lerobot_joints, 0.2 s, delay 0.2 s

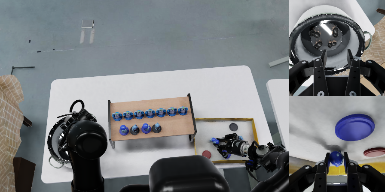R joints 62 -45 -42 67 85 26 -24, 356 -293 24, 39 55 -74, -82 58 0, 30. L joints -130 7 100 -98 138 25 -18, 304 384 200, -1 29 -96, -76 63 19, 45. Camera 10 48 1278, 44 3 -90, 1 -100 -2
{"right_j1.pos": 61.6, "right_j2.pos": -45.3, "right_j3.pos": -42.5, "right_j4.pos": 67.0, "right_j5.pos": 85.2, "right_j6.pos": 26.2, "right_j7.pos": -24.1, "right_grip.pos": 35, "left_j1.pos": -129.6, "left_j2.pos": 6.6, "left_j3.pos": 99.9, "left_j4.pos": -98.3, "left_j5.pos": 138.1, "left_j6.pos": 25.5, "left_j7.pos": -17.6, "left_grip.pos": 51}

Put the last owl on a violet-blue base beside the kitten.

{"right_j1.pos": 67.6, "right_j2.pos": -52.3, "right_j3.pos": -44.1, "right_j4.pos": 74.2, "right_j5.pos": 82.8, "right_j6.pos": 24.3, "right_j7.pos": -25.0, "right_grip.pos": 13, "left_j1.pos": -129.6, "left_j2.pos": 6.6, "left_j3.pos": 99.9, "left_j4.pos": -98.3, "left_j5.pos": 138.1, "left_j6.pos": 25.5, "left_j7.pos": -17.6, "left_grip.pos": 51}
